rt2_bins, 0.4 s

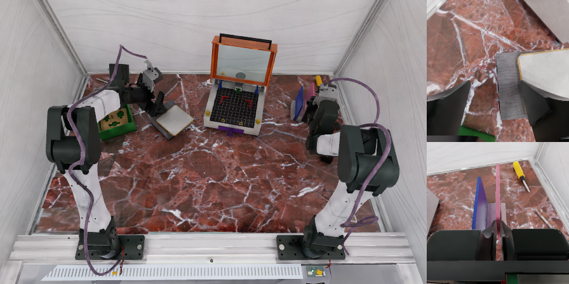R 485 -374 95, 95 -18 -25, -19 -98 0, 5. L 514 204 84, 52 -63 -57, -77 -64 0, 81. Camera -120 2 857, 51 -1 -86, 0 -100 1

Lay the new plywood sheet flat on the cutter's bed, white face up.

0 130 128 123 127 126 129 255 127 128 127 128 129 128 110
